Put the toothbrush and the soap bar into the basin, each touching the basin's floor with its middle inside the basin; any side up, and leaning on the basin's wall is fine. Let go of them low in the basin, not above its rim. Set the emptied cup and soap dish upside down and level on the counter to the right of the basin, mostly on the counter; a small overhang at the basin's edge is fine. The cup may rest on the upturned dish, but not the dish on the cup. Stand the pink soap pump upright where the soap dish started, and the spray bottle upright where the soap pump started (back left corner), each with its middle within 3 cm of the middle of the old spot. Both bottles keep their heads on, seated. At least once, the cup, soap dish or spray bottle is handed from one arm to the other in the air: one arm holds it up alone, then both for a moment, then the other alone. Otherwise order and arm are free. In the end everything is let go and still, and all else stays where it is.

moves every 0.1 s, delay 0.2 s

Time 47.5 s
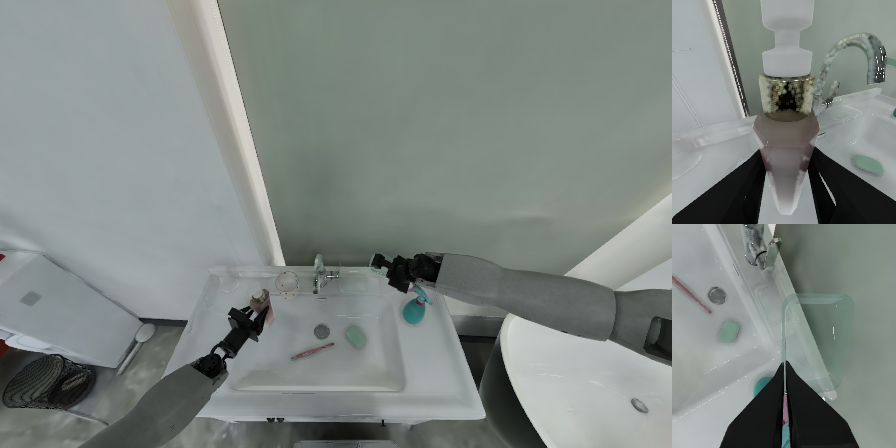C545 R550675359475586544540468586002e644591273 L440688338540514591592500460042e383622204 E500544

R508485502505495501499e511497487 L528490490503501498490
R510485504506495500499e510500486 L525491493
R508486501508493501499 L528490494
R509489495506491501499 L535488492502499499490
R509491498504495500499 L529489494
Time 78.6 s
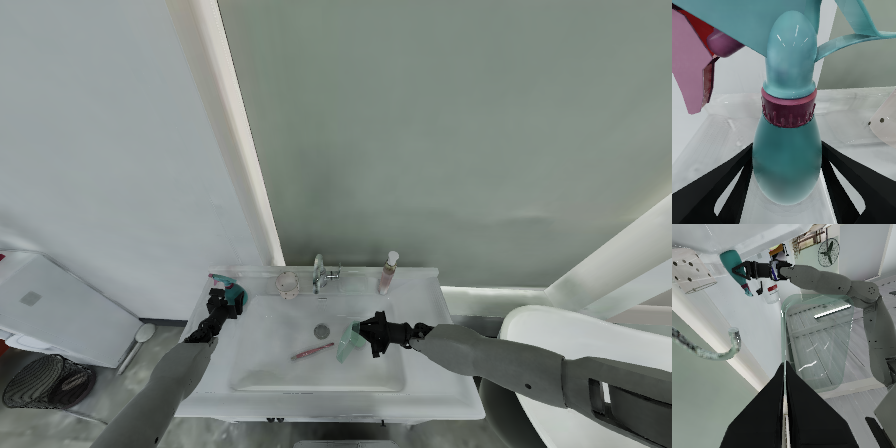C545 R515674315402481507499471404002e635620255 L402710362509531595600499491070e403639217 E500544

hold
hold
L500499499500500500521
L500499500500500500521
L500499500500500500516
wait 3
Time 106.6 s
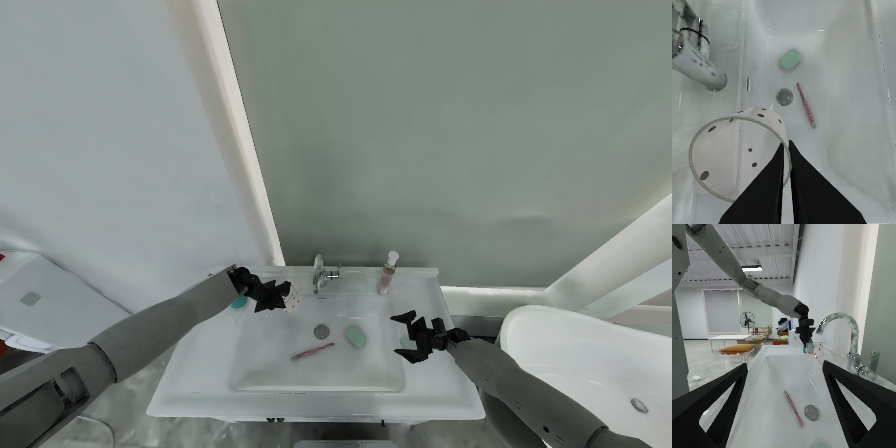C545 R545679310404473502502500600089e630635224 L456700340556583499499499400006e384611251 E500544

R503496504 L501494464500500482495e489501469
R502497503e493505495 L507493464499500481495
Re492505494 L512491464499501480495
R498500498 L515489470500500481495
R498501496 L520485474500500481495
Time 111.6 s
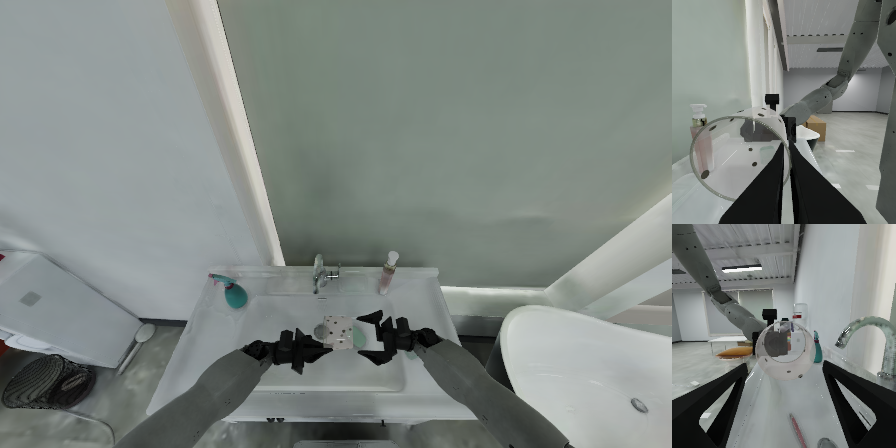C545 R517672309404473501501501600089e615645219 L500670299596473499499499400006e397635217 E500544

R492496501
R492496500
R492496500
R492496500
R493496501
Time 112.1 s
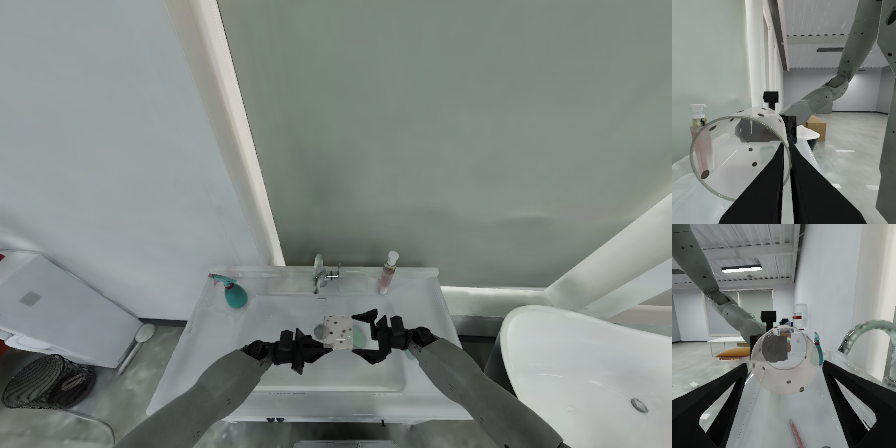C545 R514671309404473502501501600089e614646219 L500670299596473499499499400006e397635217 E500544

R494496501
R493496501
R492496500
R495497500501499501479
R498497500501499501479
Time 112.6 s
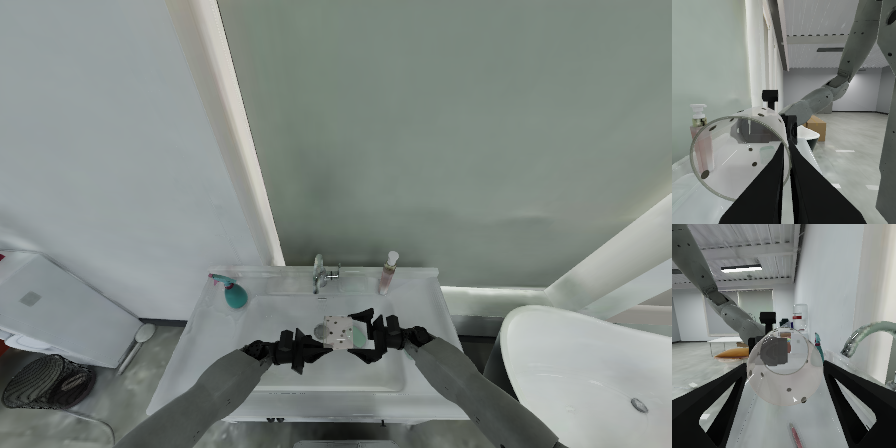C545 R510670309404473502501501600089e612646219 L500670299596473499499499400006e397635217 E500544

R499498501500500500485
R499498500500500500485
R500498500500500500485
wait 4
L500500500500500499521
L500499500500500499521
L500499500500500500517
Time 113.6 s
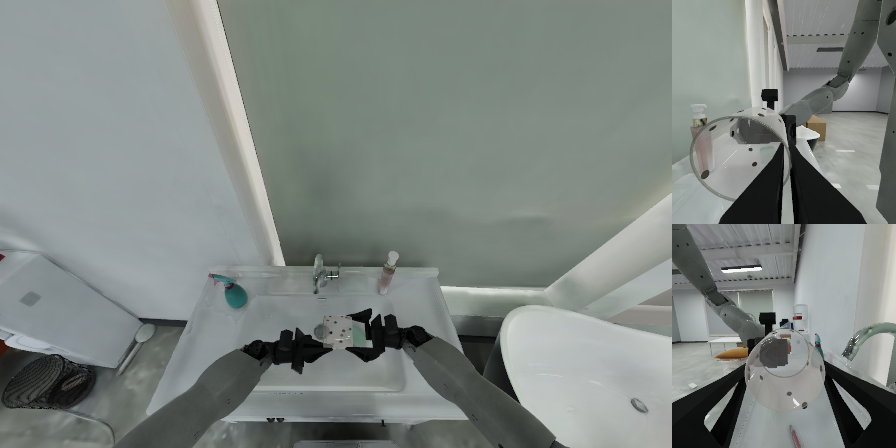C545 R509669309404472502501501600084e612646220 L500669299596473499499499400007e397635217 E500544

hold
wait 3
L495501500
L489502500
R507499500 L479505500
R513499500 L471508500500499501500e495496490
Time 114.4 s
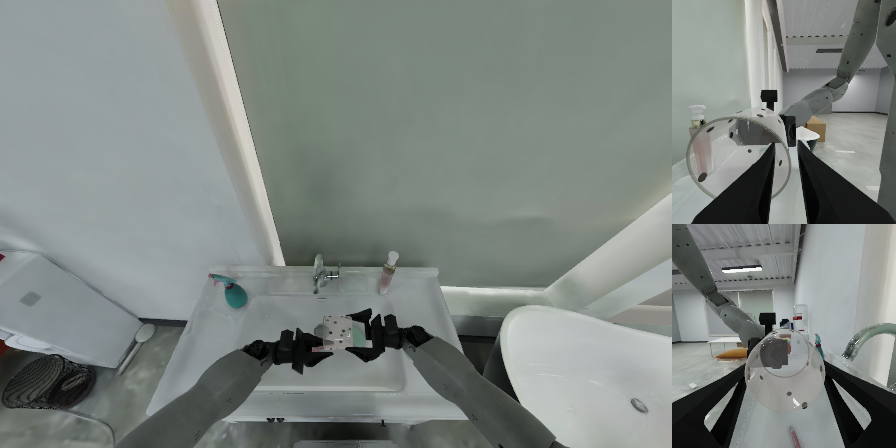C545 R509669309404472501501501600084e612646220 L500669299596472499498499400025e397635216 E500544

R525499502499501498490 L468507498499496505535e488490483
R536500504498502495490 L471505494497494507535
R526501502499502496490 L484504489498497505521
R524503504498503492490 L484499490498496508500
R524503507495505488490 L482495492498492511500
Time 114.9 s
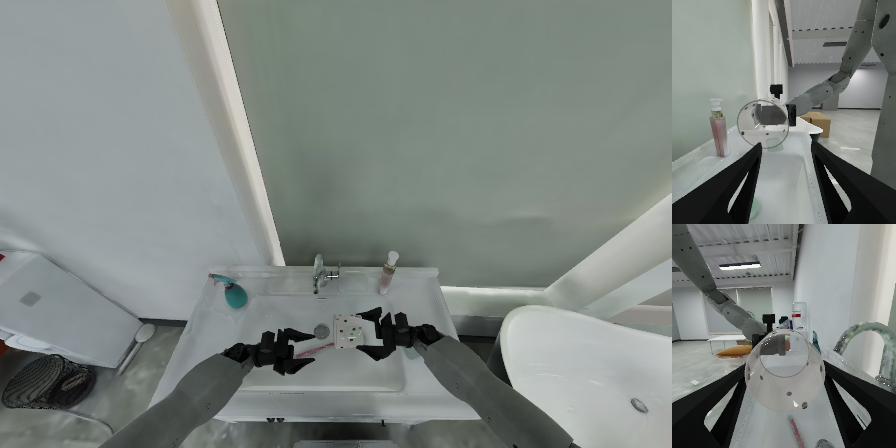C545 R519669310403476503502501600084e618643219 L487672298597478504504498400058e391630211 E500544

R532504508494505485490 L474490489498491513500e467465474
R541506512494507483490 L470496486497491515500e467460474
R527504507497504489490 L483500486497494510500
R524502504497503489490 L486498483497496509500
R526504506494505486490 L481496489497492511500
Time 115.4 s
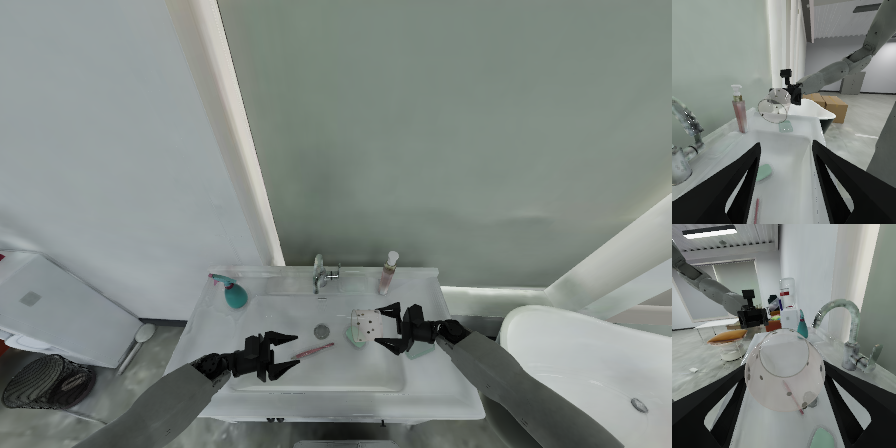C545 R533671316401499513513508599084e631635216 L476669297598497520520499402059e379617203 E500544

R521502505496504489490e515488494 L484495490498495508500
R528502508497504488490e515486495 L485499489498497507500
R528504509495506486490 L488499492498495508500
R519505501496503490490 L493498491498497505500
R525504507496504489490 L493499493498499504500
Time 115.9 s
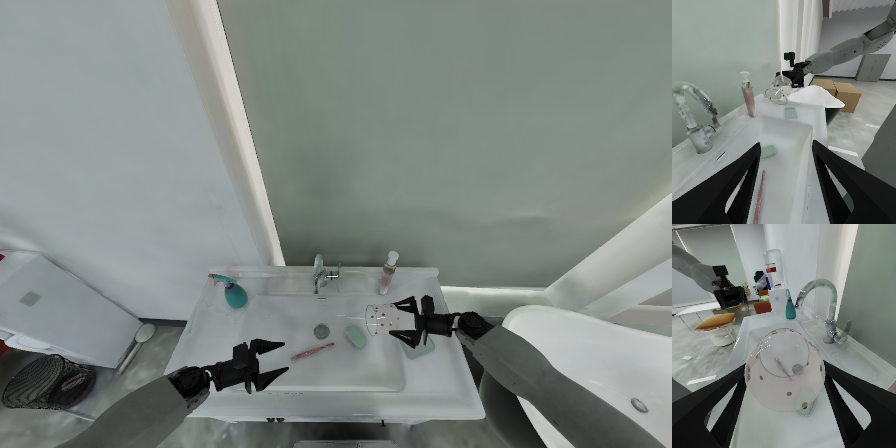C545 R544673320404521521523512596084e640628215 L469668293595511531531499405059e370604199 E500544

R529506512495506485490 L494499498499498503500
R532507514494506482490 L496499498
R535505519495507482490 L498500497
R531505521495507483490
R528507521495506483490
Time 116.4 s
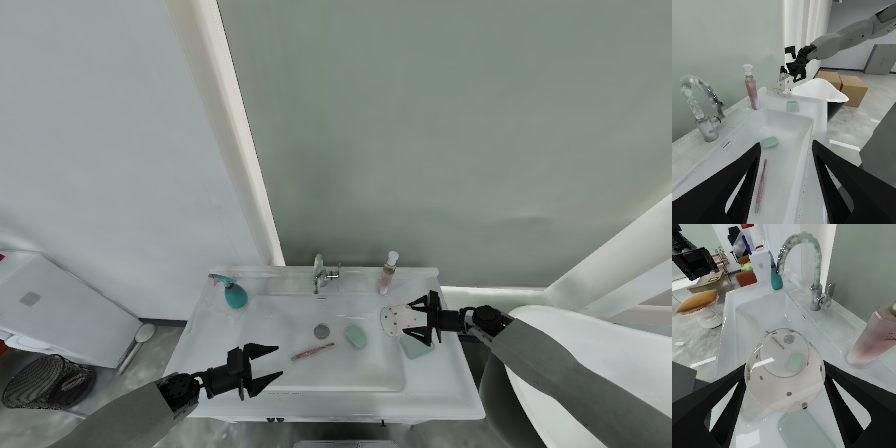C545 R556677322413544524534516593084e648621215 L466667291593517533534499406059e366597198 E500544

R525510523495506482490
R523512525494507482490
R520513528495507483490
R518514531495507483490
R515515532495507484490
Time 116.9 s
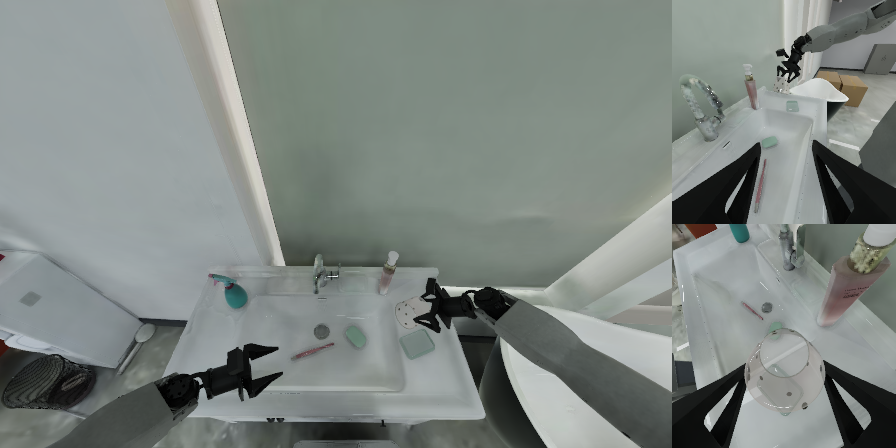C545 R572684333438574526550511586084e650617223 L466667291593517533534499406059e366597198 E500544

R513515533495507484490
R506507523498504491490
R504506521499503493490
R509513519497504490490
R509519519497504490490
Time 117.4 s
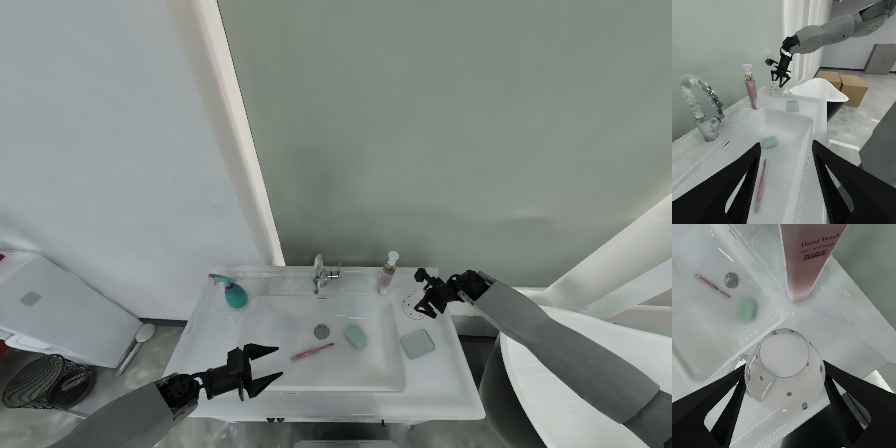C545 R579693345462589524561504579084e643621236 L466667291593517533534499406059e366596198 E500544

R502517516499503494490
R501512509499502497490
R500511504
R501512502
R501512501
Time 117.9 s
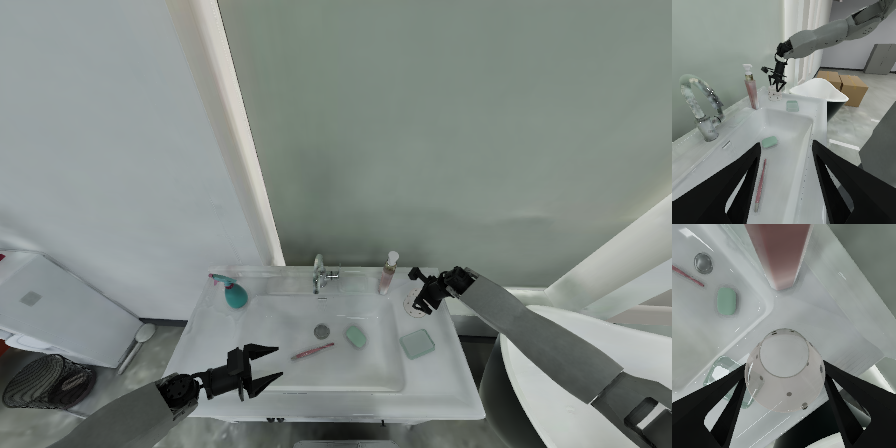C545 R581702350474594521565500576084e638624242 L466667291593517533534499406059e366596198 E500544

R501510501
R499509501e500497504
R499508500e501497504
R501505502
R503503505
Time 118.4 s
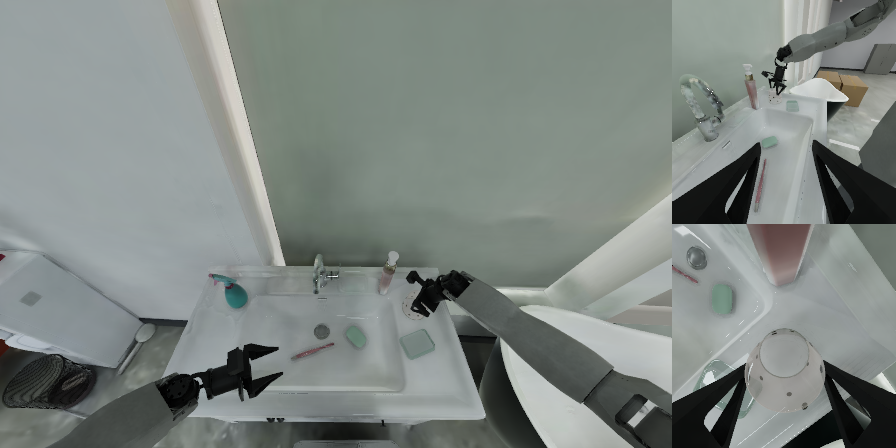C545 R581708350474594521565501576084e636625243 L466667291593517533534499406059e366596198 E500544

R503505504
R500504502
R499501502
hold
hold
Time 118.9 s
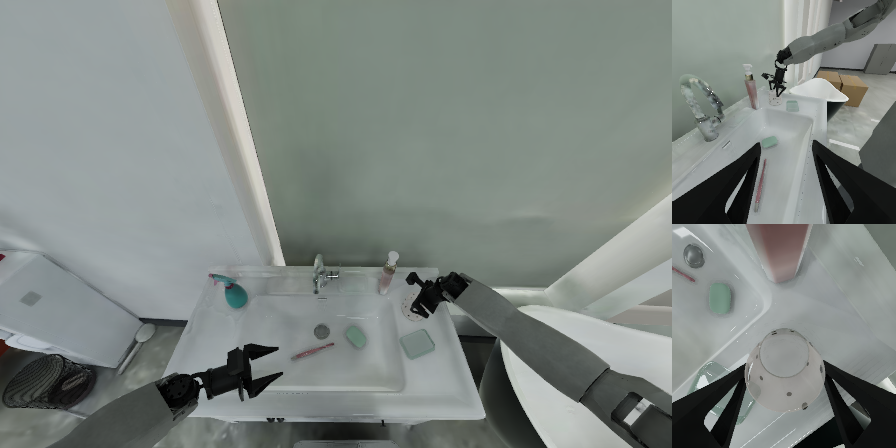C545 R582710351474594522565500576084e636625244 L466667291593517533534499406059e366596198 E500544

hold
R500500500500500500514
R500500500500500500507
R500500500500500500506
hold
hold
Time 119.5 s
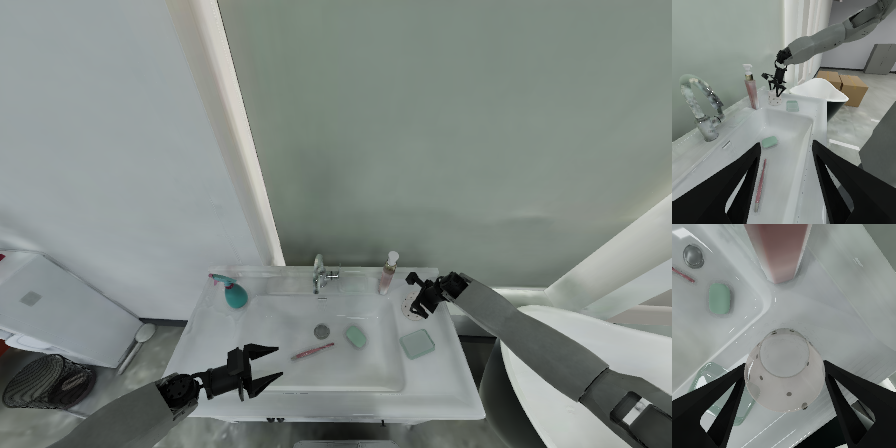C545 R582710351474594522565500576089e636625244 L466667291593517533534499406059e366596198 E500544

hold
R500493500
R500487500
R501481500
R502476501
R503470501
R502466500
R502461491503501503500
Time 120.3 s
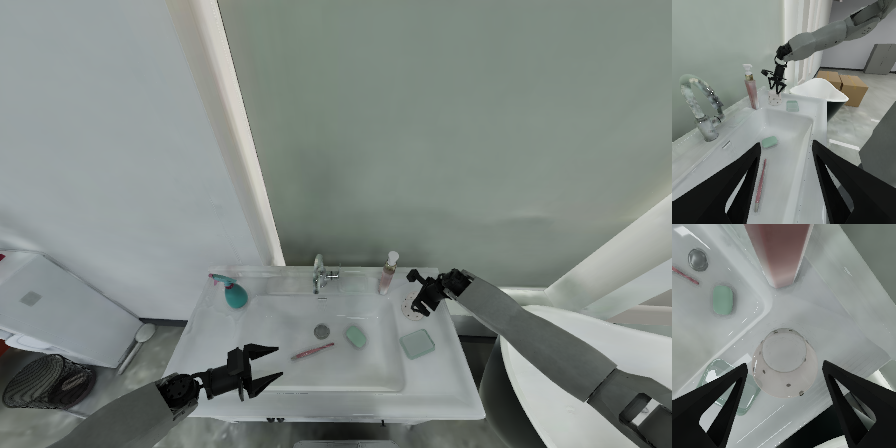C545 R581704351475594522565499576089e638623243 L466667291593517533534499406059e366596198 E500544

R502458482505502505500
R504462465506503507500e532480459
R502468452507504509500e534476449
R502473452506503508500
R502470456507504508500e528473453
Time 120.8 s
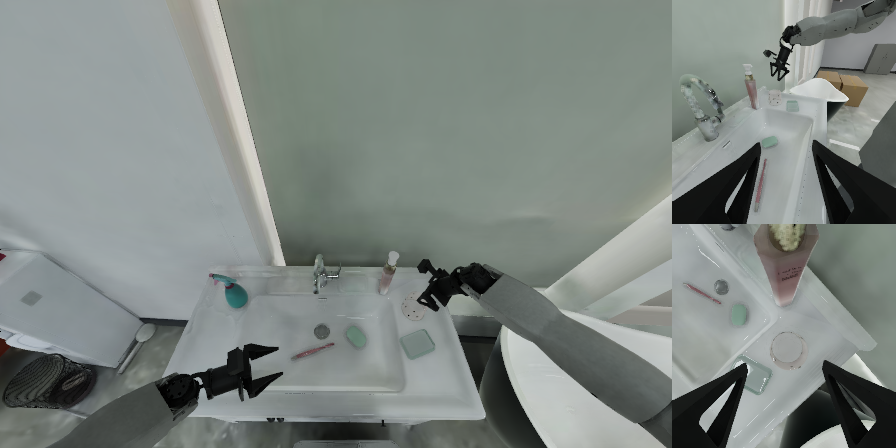C545 R581682345467589531568499573089e648617234 L466667291593517533534499406059e366596198 E500544

R500474464505503507500e524474463
R499480468504502506500e521474471
R502492480e513483484
R502501489
R500501498
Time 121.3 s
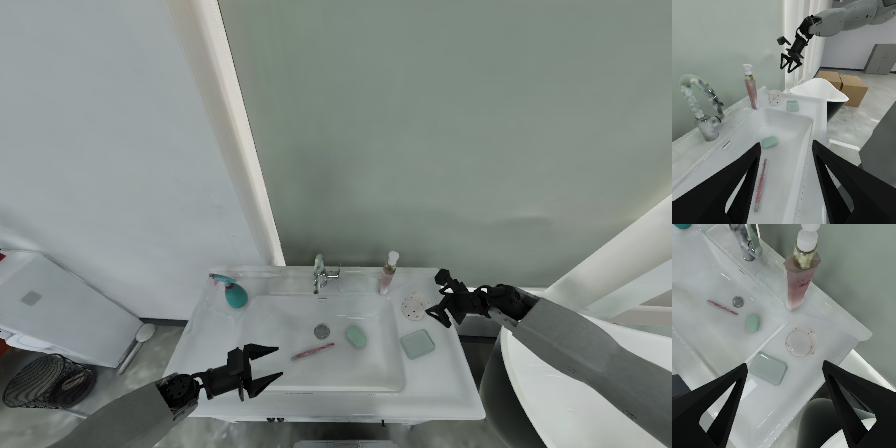C545 R581672333460582541571499570089e657608218 L466667291593517533534499406059e366596198 E500544

hold
hold
R500501501500499501500
R500501504501498503500
R501503510503497506500
R501503515506496507500
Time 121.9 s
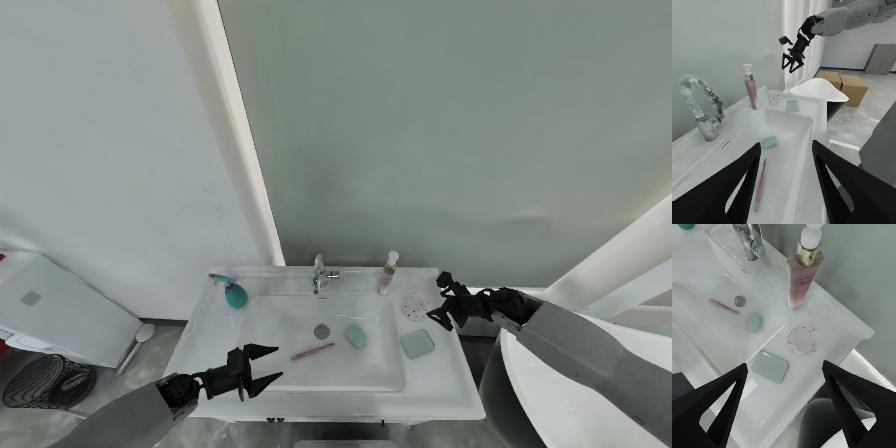C545 R581672330459581541571500571089e658607217 L466667291593517533534499406059e366596198 E500544

R502506520507495509500
R500507522508493512500
R501507526509493513500
R501507526509493513500
R501507527509493513500
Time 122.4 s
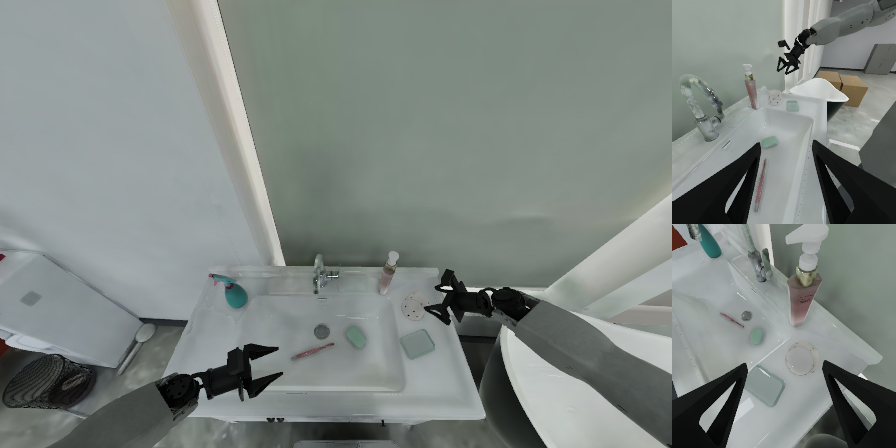C545 R581675339441567545562503578089e656610219 L466667291593517533534499406059e366596198 E500544

R500507527509493513500
R500507527509493513500
R499506528509493514500
R497507528509494514500
R495508529509494513500
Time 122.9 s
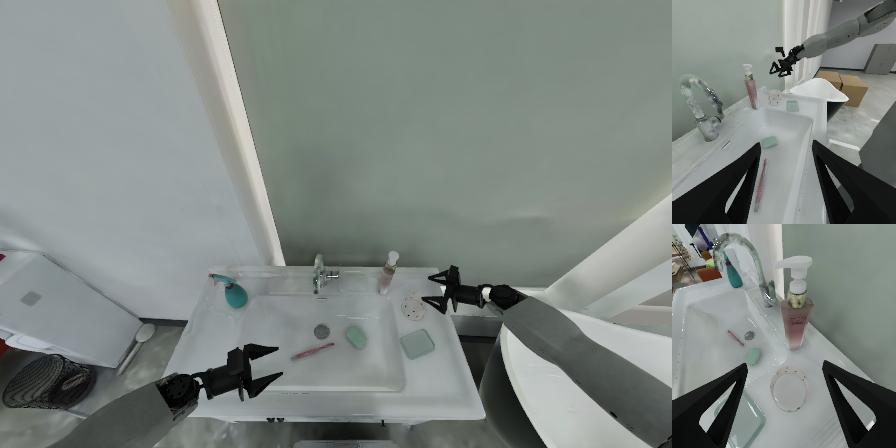C545 R581679350421543543549503587089e647620227 L466667291593517533534499406059e366596198 E500544

R489510526507495511500
R486510525506496509500
R489505516504498506500
R488503512502499503500
R489503508
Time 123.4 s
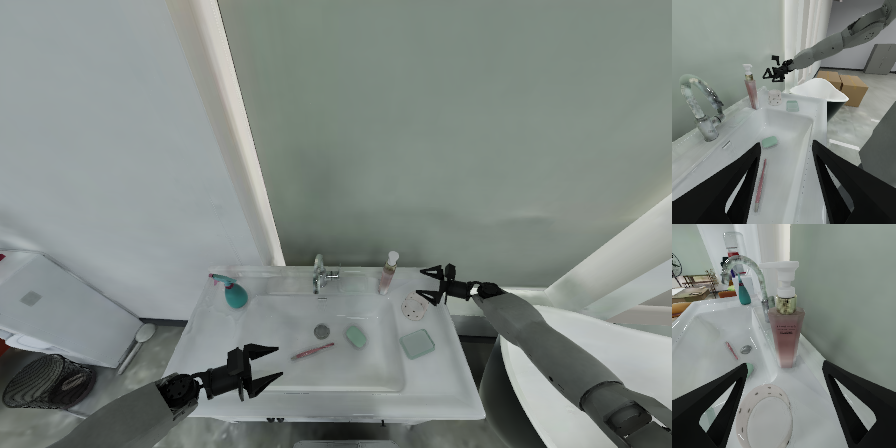C545 R579686361411523539540501592089e632630240 L466667291593517533534499406059e366596198 E500544

R491504509
R492504506
R492503505
R495502503501500501500
R496501503
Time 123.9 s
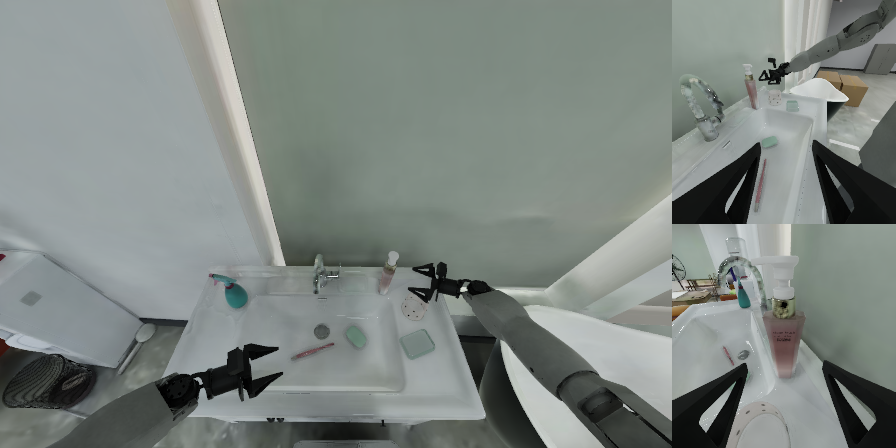C545 R574688364410520538539500592089e626632244 L466667291593517533534499406059e366596198 E500544

R495502503
R494501504
R494501504
R497500503
hold
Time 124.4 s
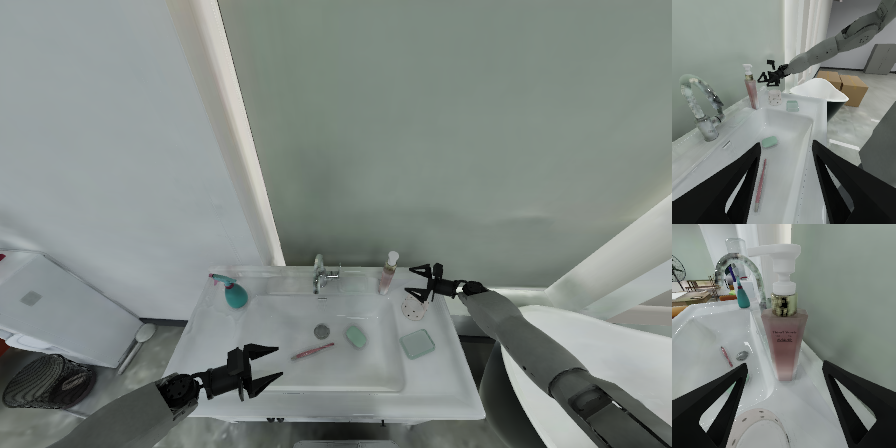C545 R571690365410519539539500592089e624634246 L466667291593517533534499406059e366596198 E500544

R500498501
R500498501
R501498501
R500498501
R500498501
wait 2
